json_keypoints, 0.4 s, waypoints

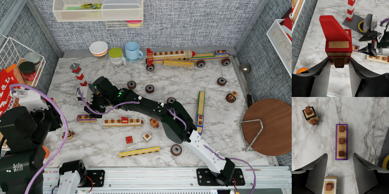R 289 287 94, -3 86 -51, 100 3 -2, 49. L 179 349 297, 89 19 -40, 21 -98 -2, 32. Camera -117 3 859, 54 1 -84, -1 -100 -2
{"right": {"points": [292.9, 183.6, 154.6, 254.3, 285.9, 94.3, 323.4, 287.8, 93.0]}, "left": {"points": [71.5, 325.2, 345.3, 184.1, 323.3, 296.5, 173.5, 373.7, 297.4]}}

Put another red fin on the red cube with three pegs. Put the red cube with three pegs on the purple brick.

{"right": {"points": [292.6, 196.7, 134.8, 256.4, 300.5, 75.5, 326.0, 301.4, 75.3]}, "left": {"points": [70.2, 323.6, 359.2, 185.3, 335.1, 325.7, 181.6, 354.8, 325.7]}}
